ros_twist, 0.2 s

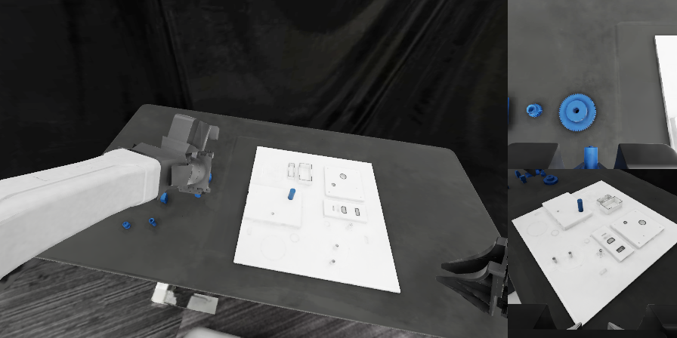R 287 -334 116, 48 64 -59, 79 -61 -2, 30. L 411 200 68, 60 6 -80, 5 -100 -4, 12. Camera 128 34 548, 61 6 -79, 17 -98 5

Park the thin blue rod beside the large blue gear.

right_twist: {linear: {x: 0.000, y: 0.000, z: 0.000}, angular: {x: 0.00, y: 0.00, z: 0.00}}
right_gripper: {position: 0.030}
left_twist: {linear: {x: -0.091, y: 0.114, z: -0.072}, angular: {x: -0.01, y: -0.03, z: -0.06}}
left_gripper: {position: 0.000}
